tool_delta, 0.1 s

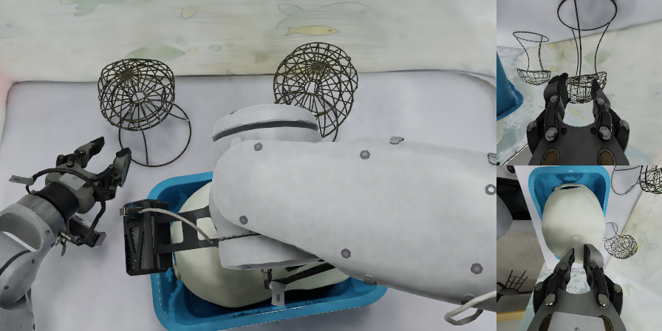R -5 574 119, -9 99 11, -12 -12 99, 16. L -215 770 269, 46 46 76, -87 3 50, 40. Camera 919, 0 95 30, 100 0 0

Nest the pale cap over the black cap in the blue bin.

R499499509500500500484 L500500500500500500501
